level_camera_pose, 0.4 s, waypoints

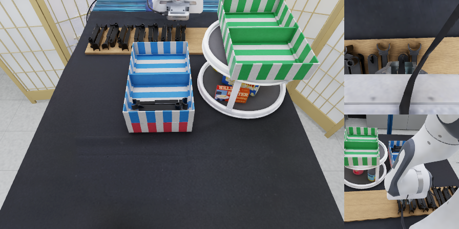R 22 482 861, 0 98 18, 100 1 -4, 14. Camera 566, 0 81 59, 100 0 0
R505621465500598518600501496014

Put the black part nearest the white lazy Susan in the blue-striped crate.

R505628466500598517600501497015
